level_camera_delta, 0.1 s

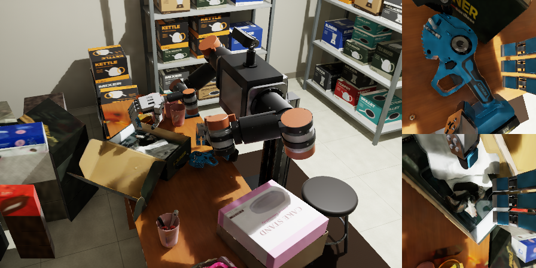R -288 1106 1687, 2 100 7, 96 0 -27, 45, tips -100 -62 138, -105 -120 139, -79 -136 136, -53 -153 133. L 66 1210 1645, 1 98 -20, -59 17 79, 74, tips -102 55 141, -119 146 144, -89 159 142, -60 172 138. Camera 1305, 0 56 83, 100 0 0

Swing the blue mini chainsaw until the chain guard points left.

R500500500500500500504t500499500r500500500 L503512506499501499508i498503500m498503500r498503501
